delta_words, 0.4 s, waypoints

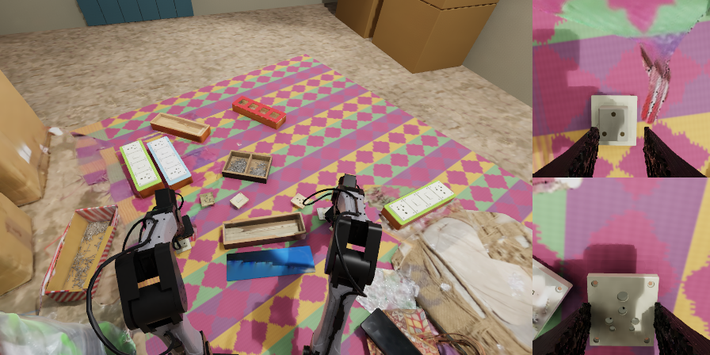R 276 847 485, 18 97 14, 66 -1 -75, 51. L -294 813 435, -14 94 32, 90 -1 43, 38. Camera 881, 0 76 65, 100 0 0

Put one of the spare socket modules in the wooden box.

R left 20 up 80 tipaway 3 ccw 14 tipright 1 close 4 L right 0 tipaway 0 open 1
